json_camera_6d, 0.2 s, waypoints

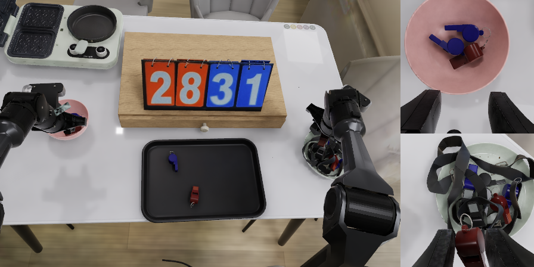R 351 -4 867, 26 28 92, 67 64 -38, 25. L -367 -19 824, -10 15 98, 99 2 10, 38. Camera 869, 10 -47 -88
{"right": {"position": [0.351, -0.004, 0.867], "rotation": [0.699, -0.715, 0.022, 0.667, 0.641, -0.381], "gripper": 0.025}, "left": {"position": [-0.367, -0.019, 0.824], "rotation": [0.007, -0.989, 0.147, 0.995, 0.021, 0.100], "gripper": 0.038}}

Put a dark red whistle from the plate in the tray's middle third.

{"right": {"position": [0.351, -0.004, 0.867], "rotation": [0.700, -0.714, 0.022, 0.666, 0.641, -0.381], "gripper": 0.000}, "left": {"position": [-0.392, -0.035, 0.829], "rotation": [0.018, -0.993, 0.121, 0.995, 0.030, 0.096], "gripper": 0.037}}
